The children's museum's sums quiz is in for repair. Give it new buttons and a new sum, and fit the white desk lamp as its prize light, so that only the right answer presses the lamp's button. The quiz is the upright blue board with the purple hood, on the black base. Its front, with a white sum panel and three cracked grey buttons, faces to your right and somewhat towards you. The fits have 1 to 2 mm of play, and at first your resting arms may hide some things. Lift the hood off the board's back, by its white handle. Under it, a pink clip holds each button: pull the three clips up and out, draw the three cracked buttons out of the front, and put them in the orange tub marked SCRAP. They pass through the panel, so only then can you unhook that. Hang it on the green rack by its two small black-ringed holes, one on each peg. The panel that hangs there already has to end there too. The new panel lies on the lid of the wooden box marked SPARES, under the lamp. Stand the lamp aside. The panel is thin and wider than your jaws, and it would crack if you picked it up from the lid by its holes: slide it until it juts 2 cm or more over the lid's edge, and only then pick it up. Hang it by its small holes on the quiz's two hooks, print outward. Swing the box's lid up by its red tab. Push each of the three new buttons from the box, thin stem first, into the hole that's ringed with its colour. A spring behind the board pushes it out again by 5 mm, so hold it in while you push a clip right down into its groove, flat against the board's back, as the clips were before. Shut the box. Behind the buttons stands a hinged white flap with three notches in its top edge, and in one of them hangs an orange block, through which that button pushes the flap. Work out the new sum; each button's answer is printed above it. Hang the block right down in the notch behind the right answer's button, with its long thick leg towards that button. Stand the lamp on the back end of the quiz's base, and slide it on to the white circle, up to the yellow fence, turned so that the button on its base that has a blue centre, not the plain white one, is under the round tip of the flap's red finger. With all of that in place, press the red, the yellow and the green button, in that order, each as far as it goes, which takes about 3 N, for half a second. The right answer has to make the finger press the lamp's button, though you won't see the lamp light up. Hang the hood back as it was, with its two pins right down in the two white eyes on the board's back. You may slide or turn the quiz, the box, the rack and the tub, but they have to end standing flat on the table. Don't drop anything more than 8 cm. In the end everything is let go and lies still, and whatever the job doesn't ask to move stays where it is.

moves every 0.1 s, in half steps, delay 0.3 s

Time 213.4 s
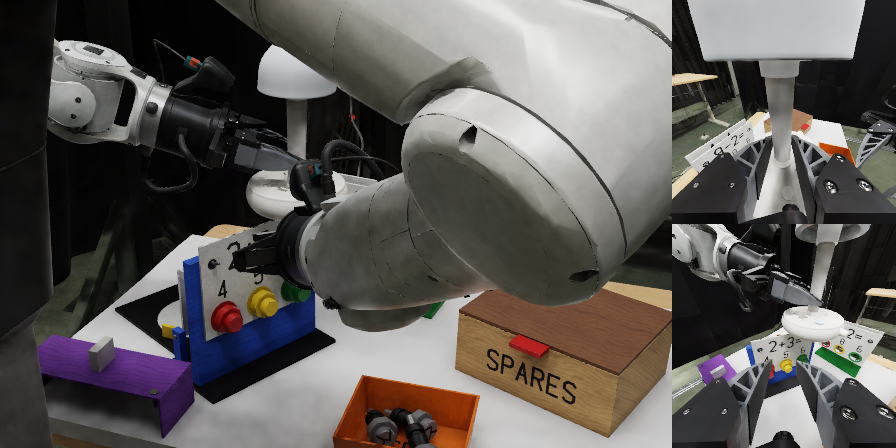C526 R485606447462538584591500542024e523535330 L491589478595531499498501400022e359535466

R498540518500488498490 L470500535500492500490
R487560513498480498490 L461498544500490500490
R490572519498482498495 L451502553500488500490
R496540521500490500500 L469500533500494500490
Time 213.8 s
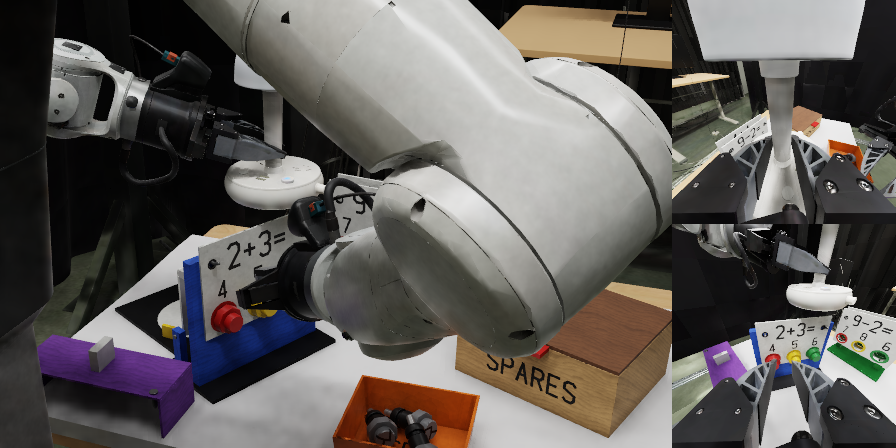C526 R482617449452540578585500552014e520544335 L484590486595531505505501400022e354534464

R494536517500490500492 L467508534500492500490
R487552513498484498492 L457512545500490500490
R487560513496484498500 L447520554500488500490
R496530517500492500500 L451528546500488500490e482512482
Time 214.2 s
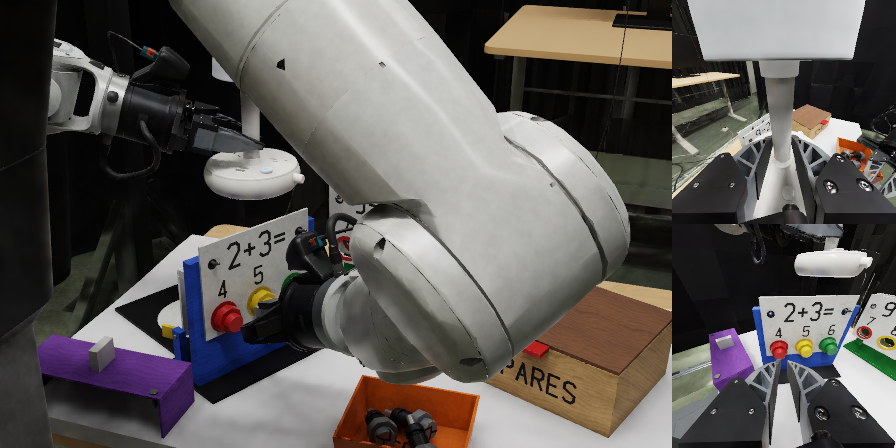C526 R480629451442541571577500563000e518553343 L475591495594531511512501401022e349533463

R501508510 L452540537500488500490e486518481
L451546533500490500490
R498504496 L457556527500492502490
R498504496 L462562520500492502490
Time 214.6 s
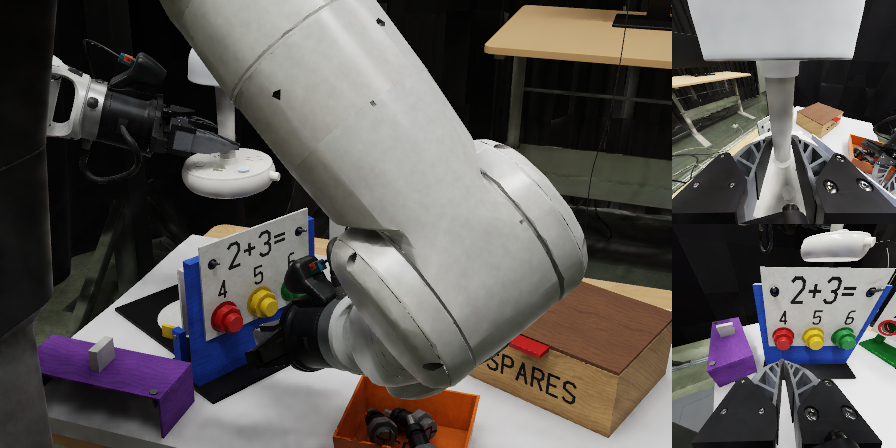C526 R479634453439541567574500567000e516557348 L466597504593530519520501402022e347535460

R498504496 L467566510498492502490
R500506496 L472570503498494502490
R500506496 L474572501500494500490
R500504498 L476572499e518540480
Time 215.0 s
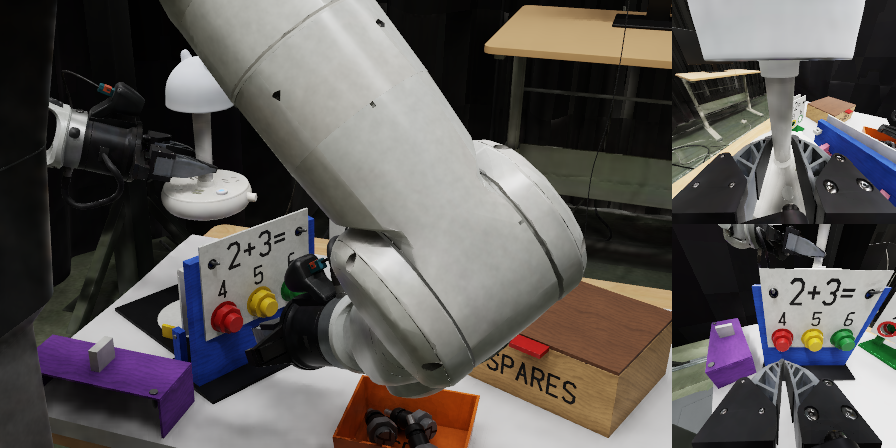C526 R479634453439541567574500567000e516557348 L459606508592530524525501403022e347538458

R498504498 L475574497498496502490
R498504498 L478568500498494502490
R500504498 L482560498500494502490
R500504498 L486544498
